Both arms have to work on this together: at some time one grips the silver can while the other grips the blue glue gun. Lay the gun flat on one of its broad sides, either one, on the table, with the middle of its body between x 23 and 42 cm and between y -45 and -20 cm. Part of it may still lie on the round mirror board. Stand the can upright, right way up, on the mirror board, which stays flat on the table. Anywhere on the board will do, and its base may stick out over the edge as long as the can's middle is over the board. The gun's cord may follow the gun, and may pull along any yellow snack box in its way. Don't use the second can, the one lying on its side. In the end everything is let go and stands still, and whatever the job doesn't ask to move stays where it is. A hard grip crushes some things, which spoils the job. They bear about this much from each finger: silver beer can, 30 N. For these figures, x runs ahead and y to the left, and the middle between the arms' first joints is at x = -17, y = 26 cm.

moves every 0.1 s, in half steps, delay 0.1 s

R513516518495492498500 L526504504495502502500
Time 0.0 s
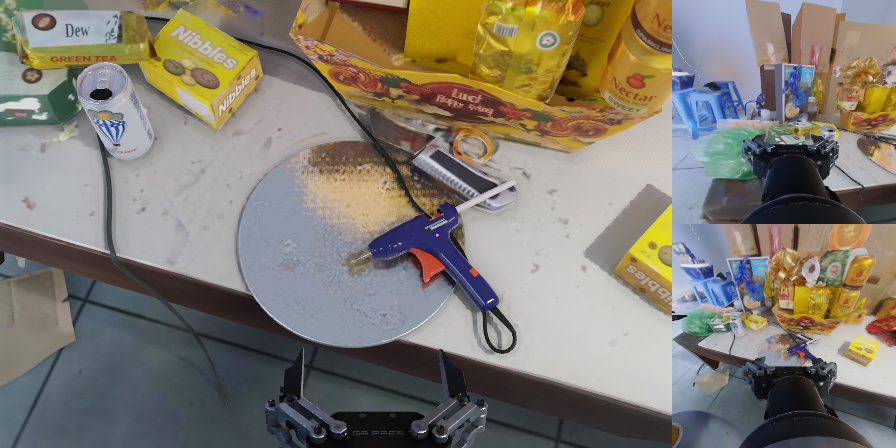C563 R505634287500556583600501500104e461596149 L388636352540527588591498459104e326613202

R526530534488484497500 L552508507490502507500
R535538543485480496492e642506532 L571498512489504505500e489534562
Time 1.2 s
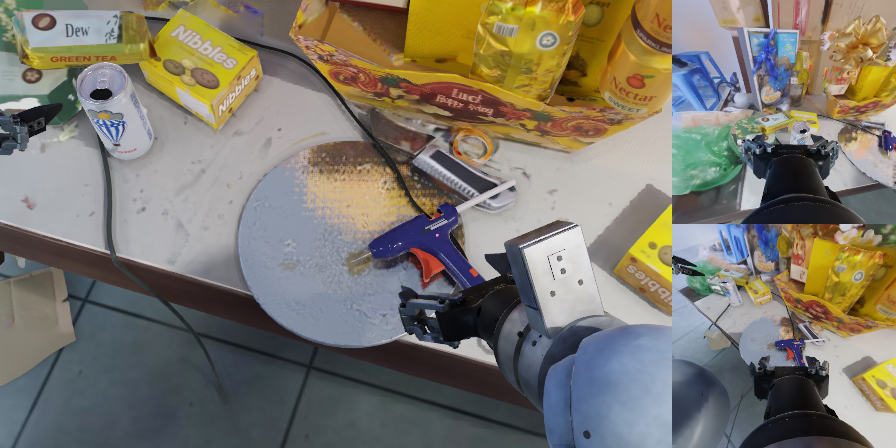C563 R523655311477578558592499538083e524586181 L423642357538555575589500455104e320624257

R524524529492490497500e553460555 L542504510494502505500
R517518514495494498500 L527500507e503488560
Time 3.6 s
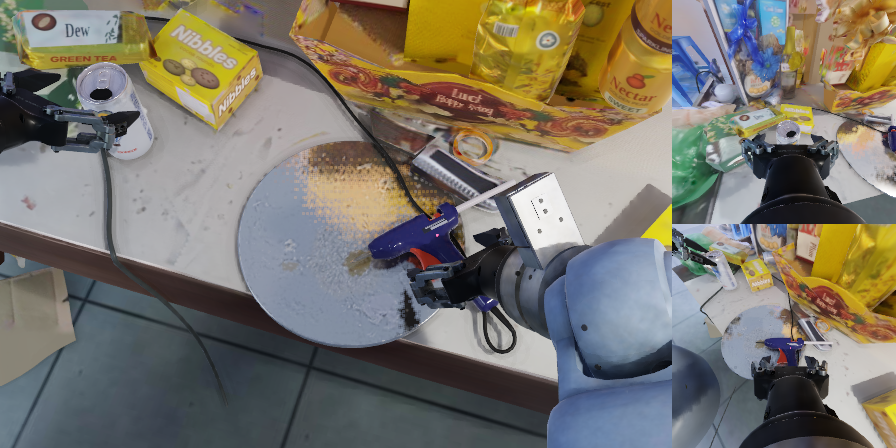C563 R525671322473582550588499548080e533585199 L437655364537561570588500453102e322615288

R496510506498500501492e505498511 L504512509500500500484
R500504500497498499492 L504506500500500500484e499492512
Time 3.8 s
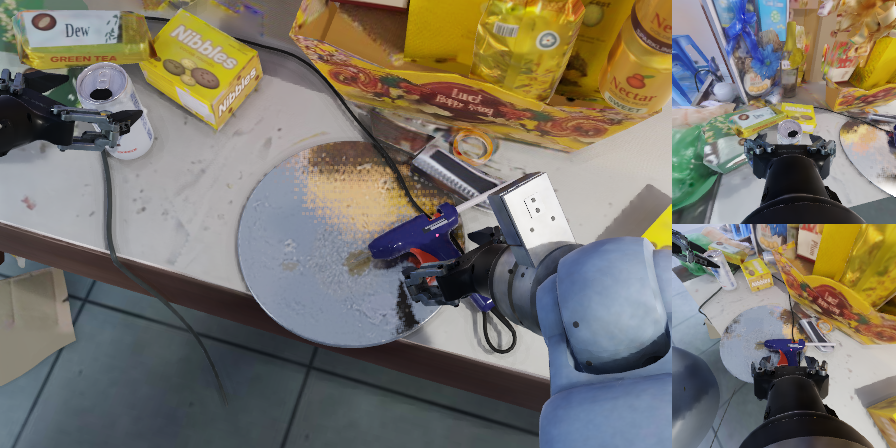C563 R525672323473582550588500548078e533585200 L437657365537561570588500453094e322614289

R500500500500500500484 L500500500500500500484e498492510
R499502498500500500484 L500500500500502500484
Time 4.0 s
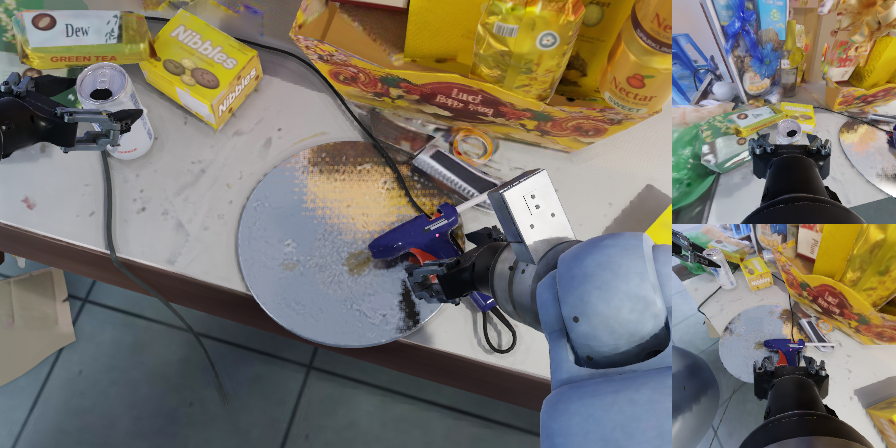C563 R525672323473582550588500548070e533585201 L437657365537561570588500453082e322614290

R499502498500500500484 L500500500500500500484
R498500501500500500484 L500500500500500500484
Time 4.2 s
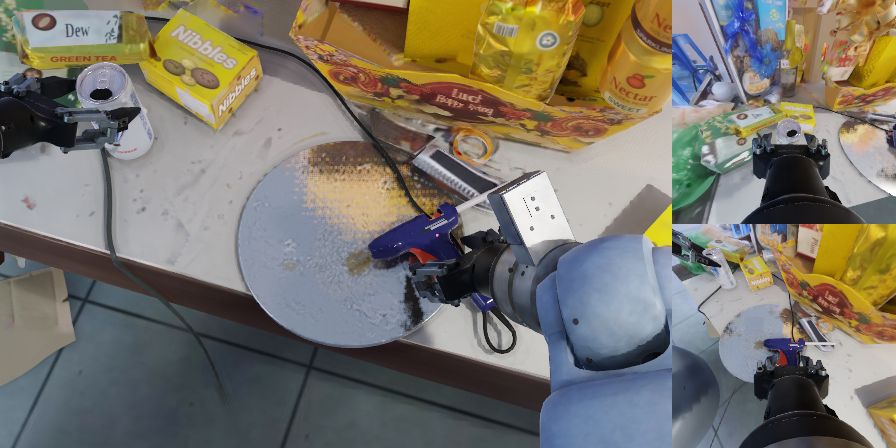C563 R525673323473582550588500548058e533585201 L437657365537561570588500453071e322614290

R498500501500500500484 L502500499500500500484
R498500501500500500484 L502502499500500500484
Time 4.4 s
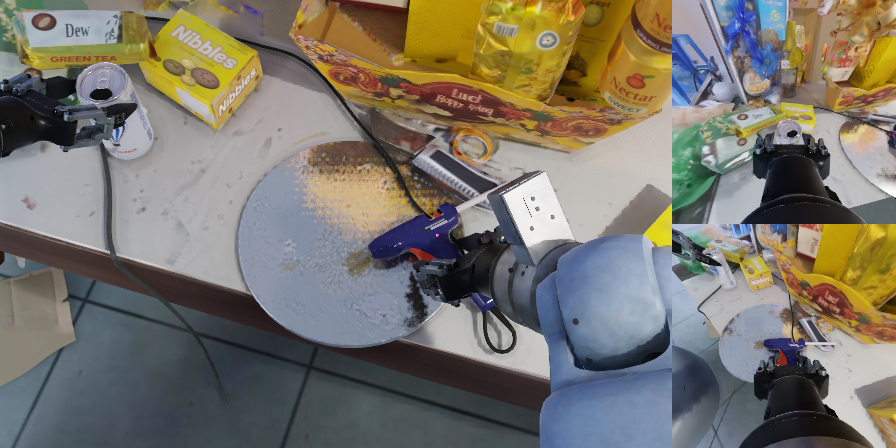C563 R525673323473582550588500548047e533585201 L437657365537561570588500453060e322614290

R497500499500500500484 L500502500500500500484
R498500501500500500492 L499502498500500500484
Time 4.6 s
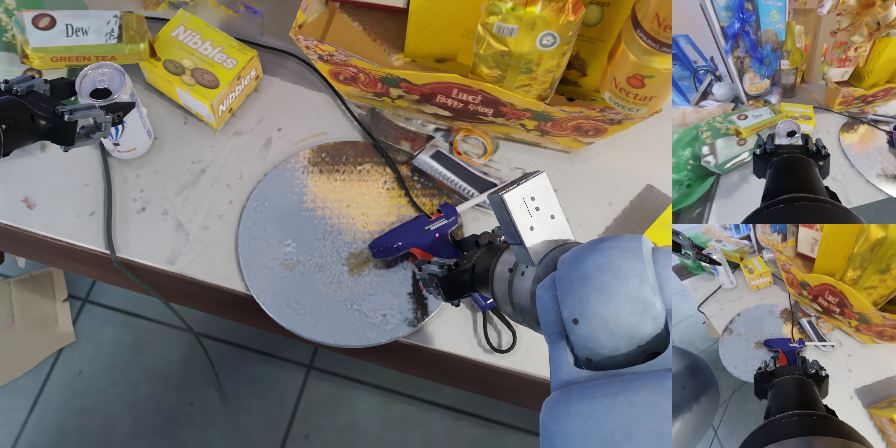C563 R525673323473582550588500548047e533585201 L437657365537561570588500453058e322614290

R498500501500500500492 L499500498500500500492
R500500500500500500492 L499500498500500500492
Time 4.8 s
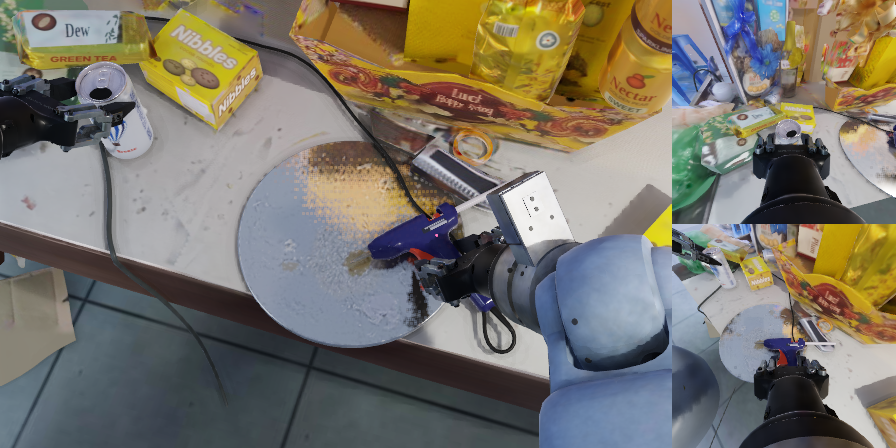C563 R525673323473582550588500548047e533585201 L437657365537561570588500453058e322614290

R502480499 L501478497500500500492
R504460498 L505454496
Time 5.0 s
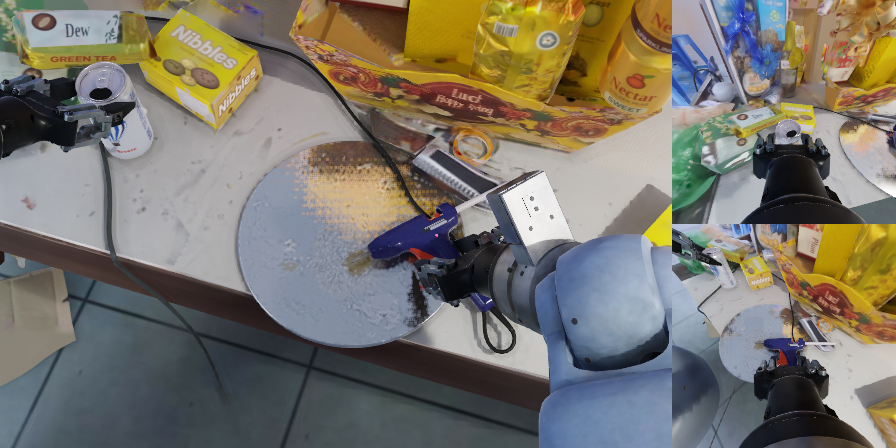C563 R524672323473583549588500548047e533584200 L437656365536562570588501453058e322614290

R515448495 L518436496
R525450491 L528432494e518484540
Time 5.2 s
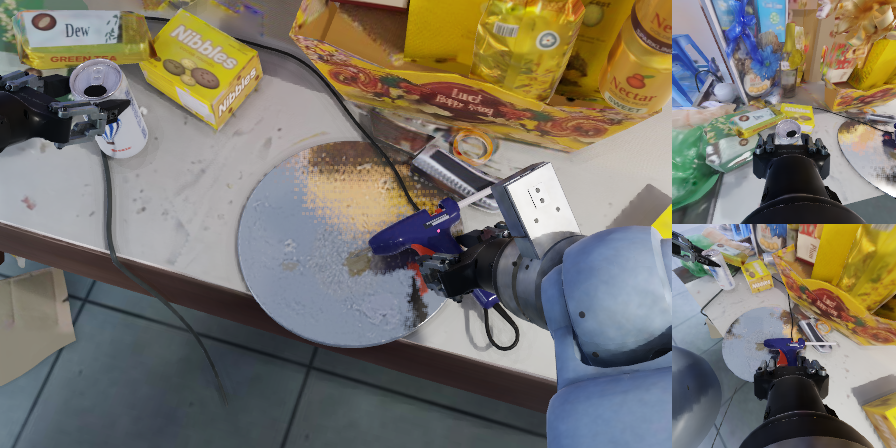C563 R526666323473582550588500548047e534582199 L437651364536562570589501453058e323613292

R518472492 L522458495e509482535
R506490499 L510478502
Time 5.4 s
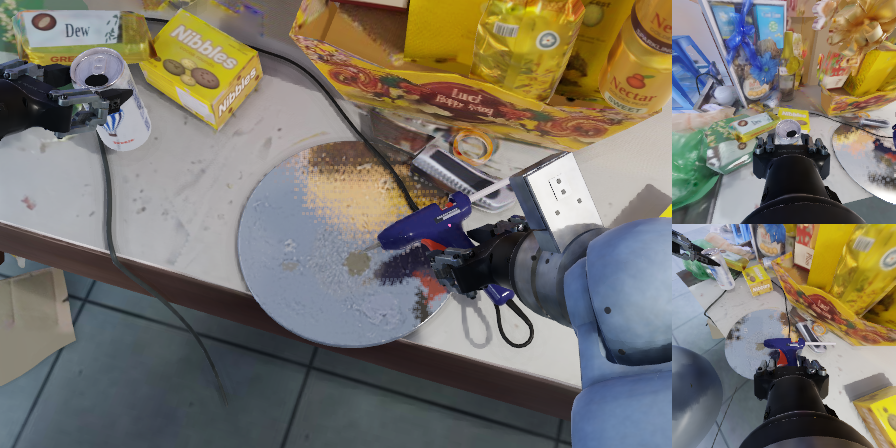C563 R528664322473582550588500548047e535580199 L440647363537562570589500454058e324613293

L499496503
Re505490502 L499494503
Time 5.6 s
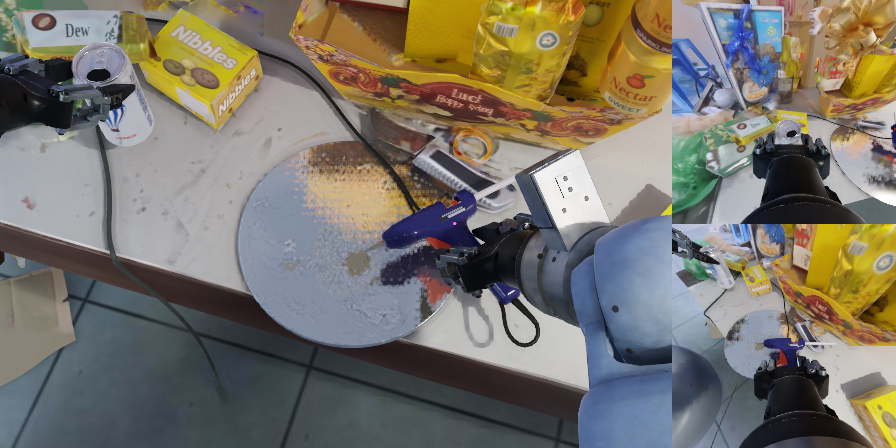C563 R528663322473583550588499548047e535579199 L440646363537561570588500453058e325612295

Re505490502 L502494504
R504496500 L501496502
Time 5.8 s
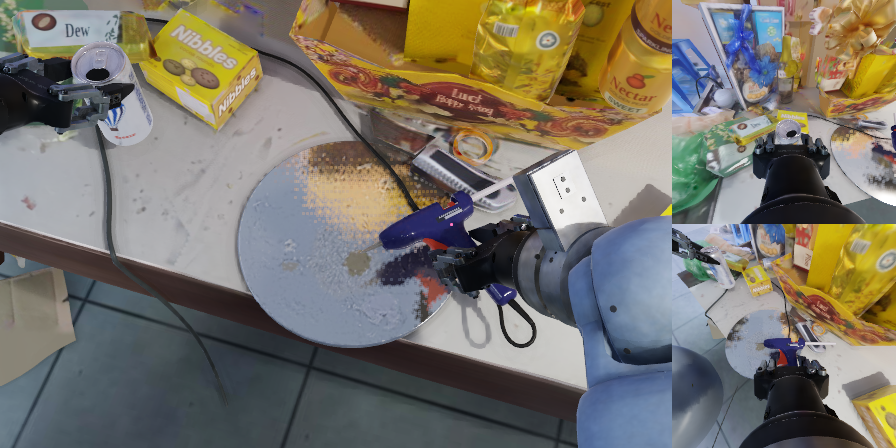C563 R527663322473583549588500548047e536579199 L440646363537561570588500453058e325612295

R503496501
hold
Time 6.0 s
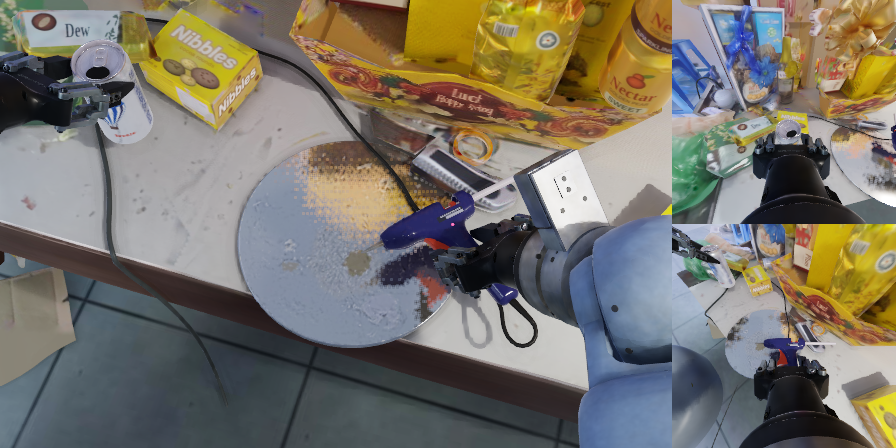C563 R528663322473583550588500548047e536578199 L440646363537561570588500453058e325612295

hold
hold
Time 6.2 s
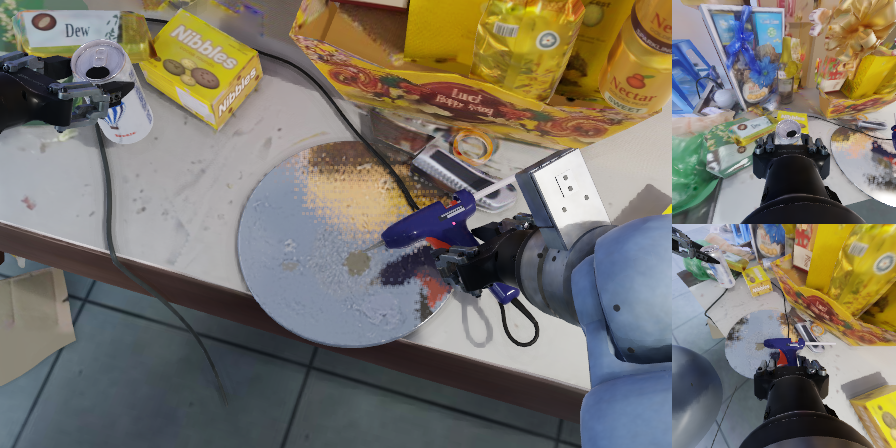C563 R528663322473582550588500548047e536578199 L440646363537561570588500453058e325612295

hold
hold
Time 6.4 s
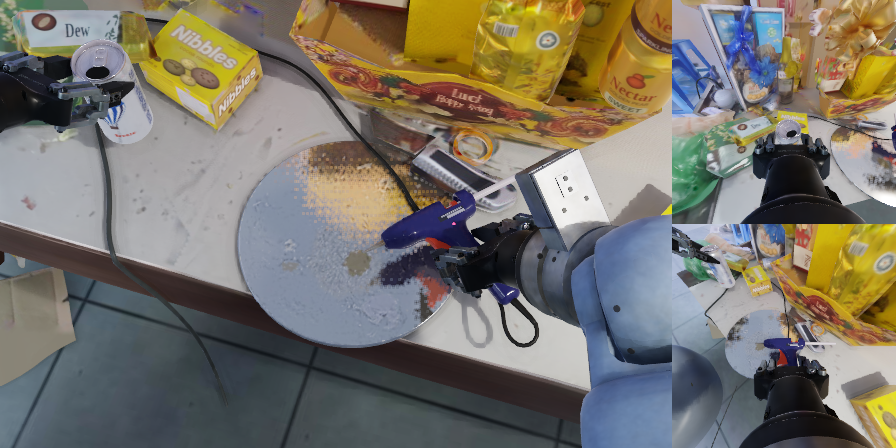C563 R528663322473583550588500548047e536577199 L440646363537561570588500453058e325612295

hold
R515500493500496500490 L526500488500504500490
R530500484500494500490 L550500475500506500490
R545502478500494500490 L565500468500508500490
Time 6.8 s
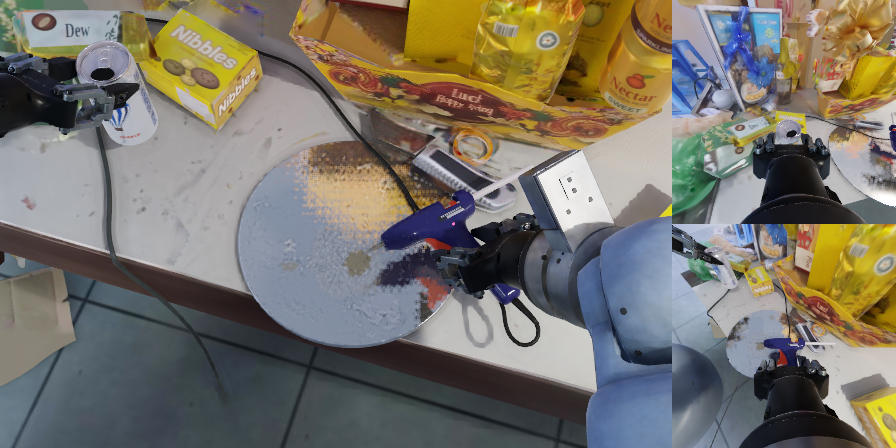C563 R530662321471582549586500551047e537576199 L445645361539561569587500451058e328613295

R544504476498492501490 L563502469498508501490e544494530
R545506473497492499490 L561502470498508501490e544490535
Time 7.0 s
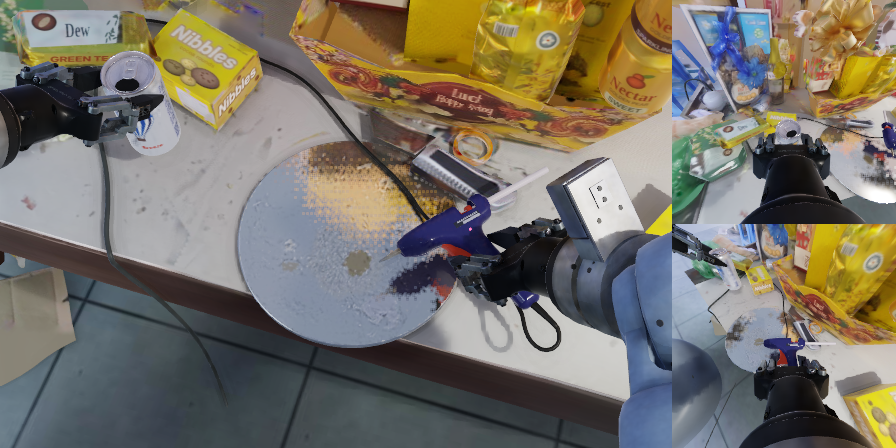C563 R534663318469582548584500554047e537575199 L451646357541562568586499449058e332613298

R547504477499494498490 L563498474503508501490
R547504477499494498490 L563504469501508502490
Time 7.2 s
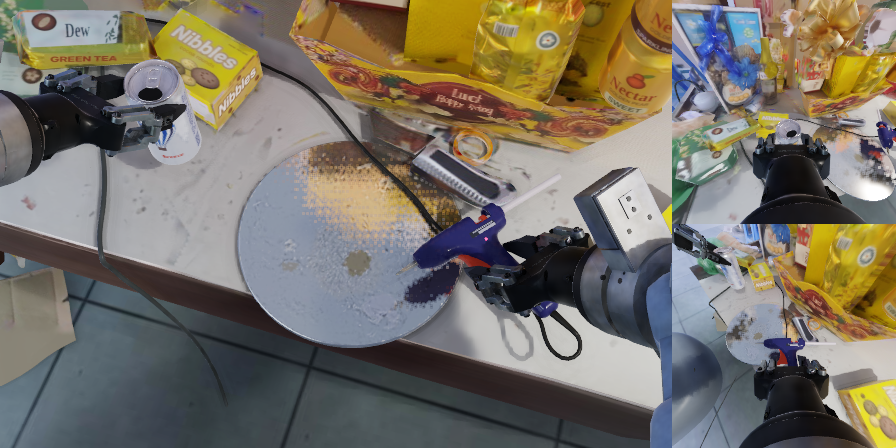C563 R537663317468582548583500556047e538574199 L456645355542561567585500447058e336613300

R544504476498494501490 L565504468500508500490
R544502476498494501490 L563502469500506500490e551492525
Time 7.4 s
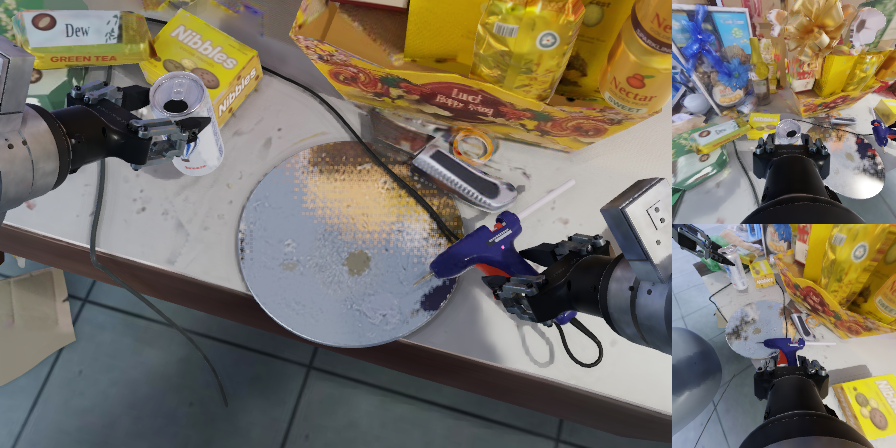C563 R542663314467582546581500559047e538573199 L465645351545561566583500444058e342613301

R547502477499492498490 L563504469501506502490e553486529
R547502477499492498490 L564500471501508502490
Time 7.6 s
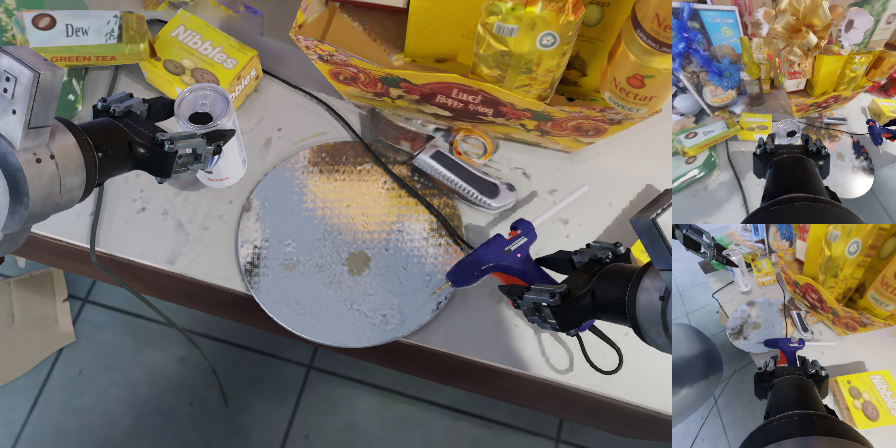C563 R545663312466582546580500561047e538573200 L469645348545561565582500443058e346613303

R547504477498494501490 L561502470500508500490
R543512478498494501490 L561502470501508502490
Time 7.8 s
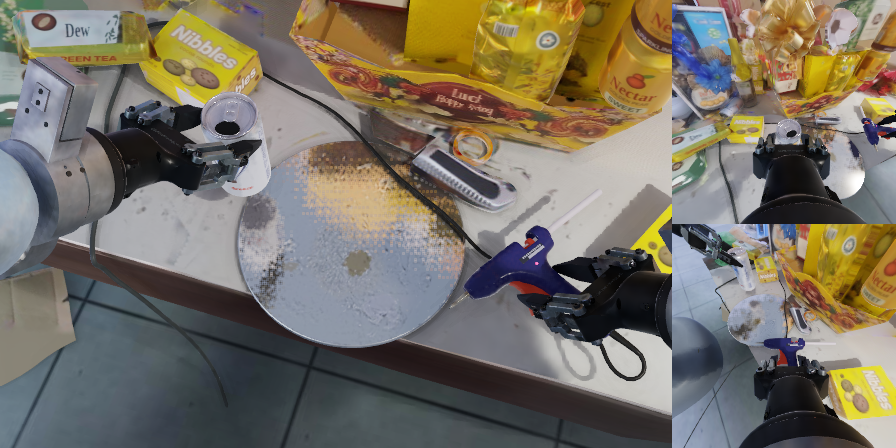C563 R550663309464582544577500564047e538573201 L477645345548561563580500440058e353613304

R537520481500494500490 L563504469501508502490e554486517
R520516486 L537502485e533478525
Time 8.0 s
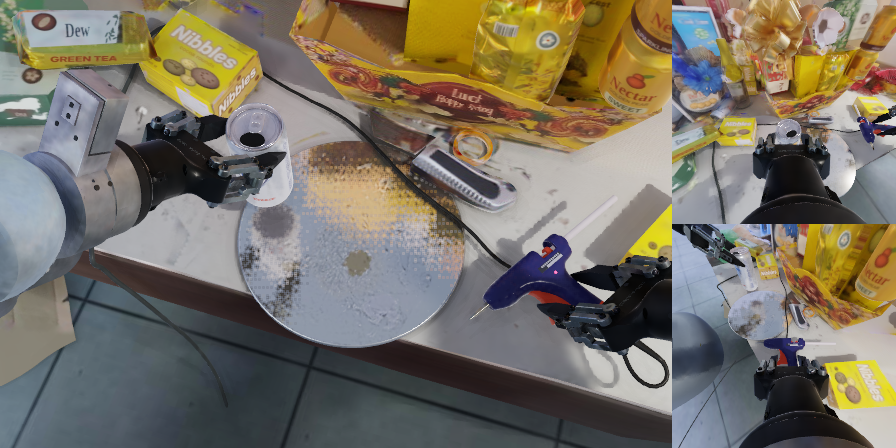C563 R554664307463582543575499566047e538574202 L484645341550561562578500438058e357612305

R514522492 L529510491501504502490
R508528494 L532518488
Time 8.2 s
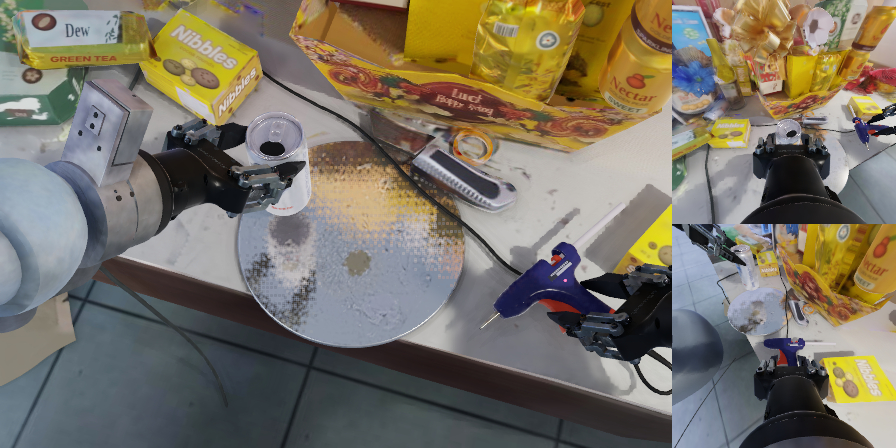C563 R556665307463582543575499566047e538575203 L486646340550561561577500437058e361610307

R507530492 L536520482500504500490
R504516494 L518514492e516488510
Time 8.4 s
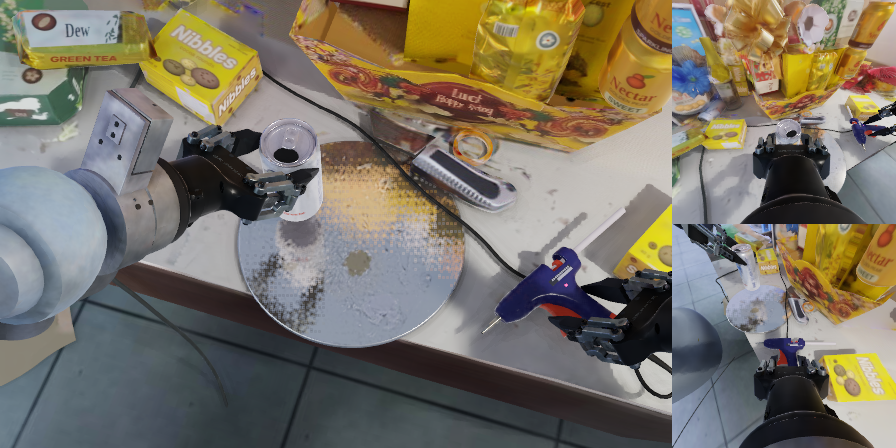C563 R556669306463582543575499566047e538577204 L491647338551561561576500435058e363610307

R501514497 L505520498e506488513
R499516498 L503520503
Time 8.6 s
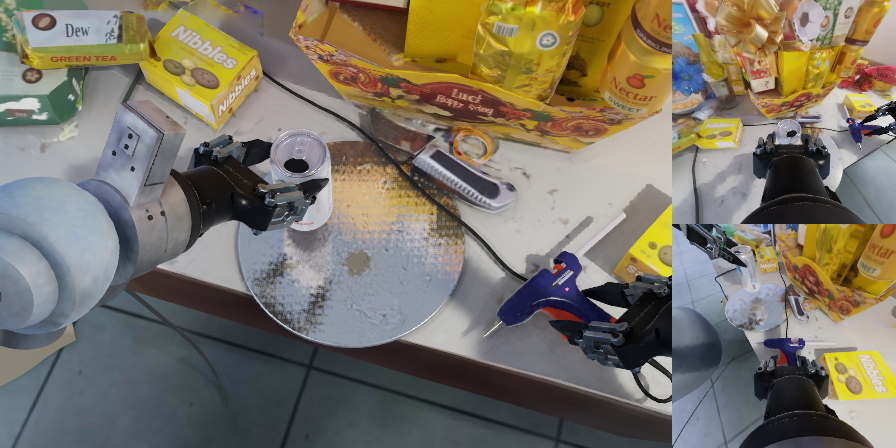C563 R557669306463582543575499566047e538577204 L491649338551561560576500435058e364610307

R499518498 L502524499
R499514498 L503520497
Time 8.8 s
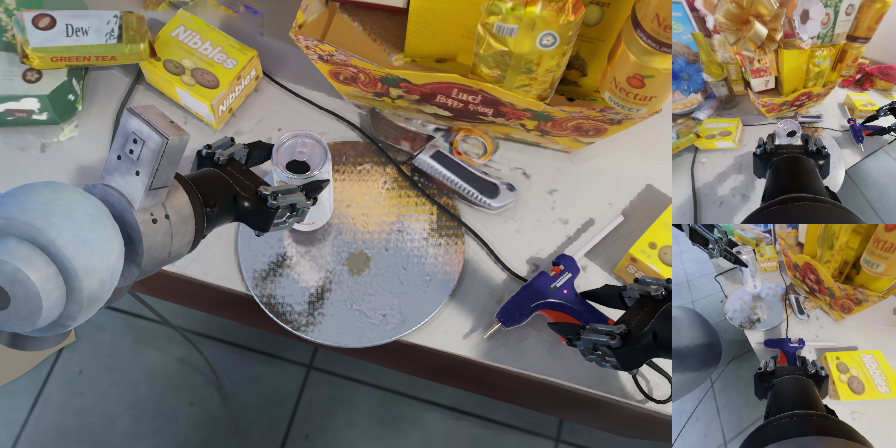C563 R557671306463582543575499566047e537578205 L491651338551561561576500435058e364609308

R499512498 L503520497
R499512498 L503518497
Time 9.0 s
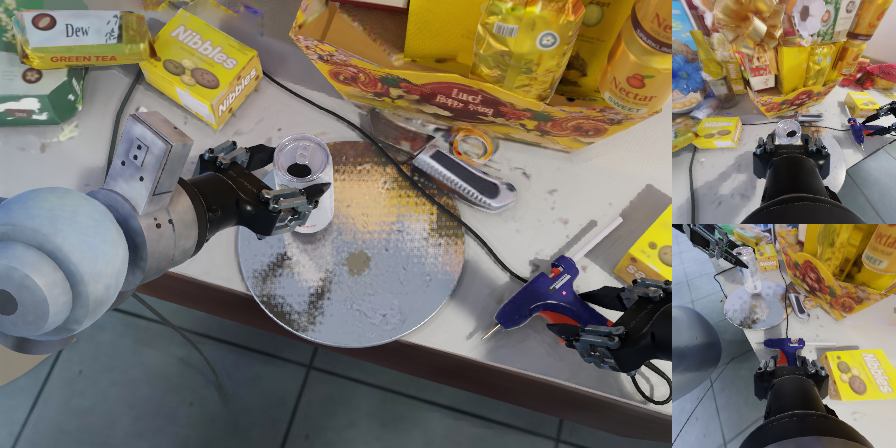C563 R557671306463582543575499566047e537579205 L492652338551561561576500435058e364609307

R499514498 L501518497
R500512500 L503516497
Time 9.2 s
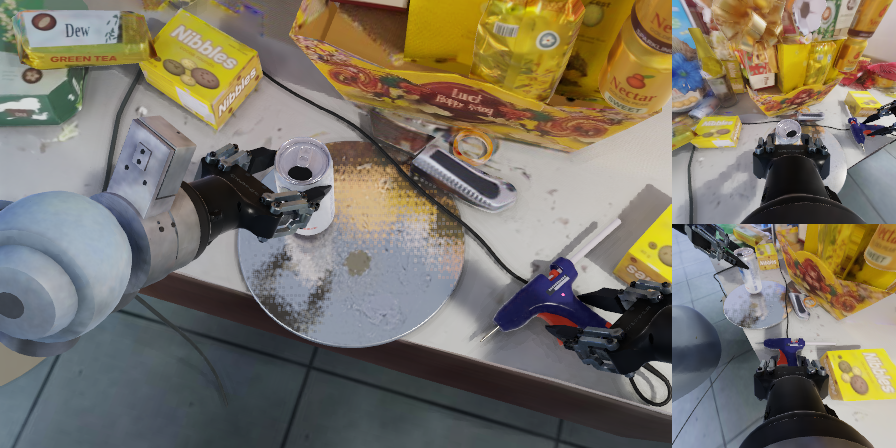C563 R557673306463582543575499566047e537579205 L492653338551561561576500435058e364610307

R500510500 L503516497
R500506500 L503510497
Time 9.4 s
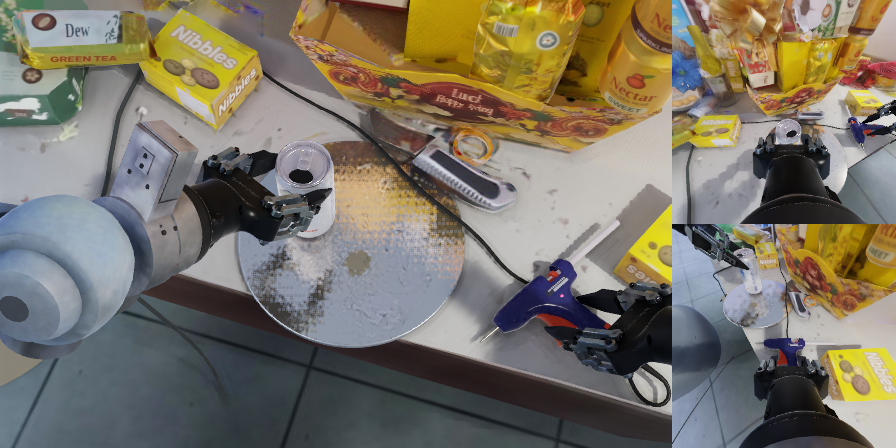C563 R557673306463582543575499566047e537580206 L492655338551561561576500435058e365610307

R499504498 L500506496e501494506
R499504498 L501504497e501494506
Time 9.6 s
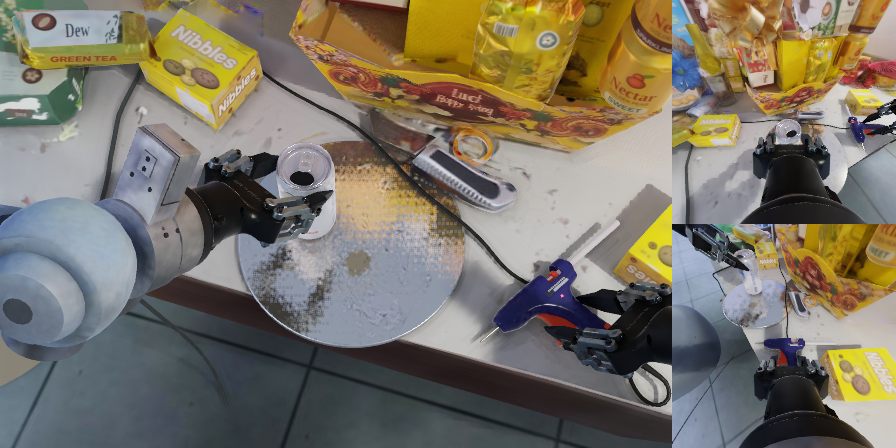C563 R557673306463582543575499566047e537580206 L492655337551561560576500435058e365610307

R499504498
R499504498
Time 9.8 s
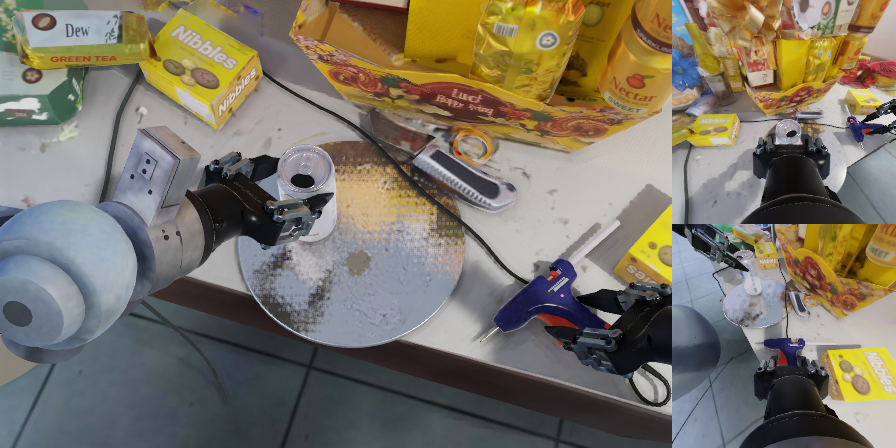C563 R557673306463582543575499566047e537580206 L492655337551561560576500435058e365609308

R499504498
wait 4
R500502500500498500519 L500500500500502500524
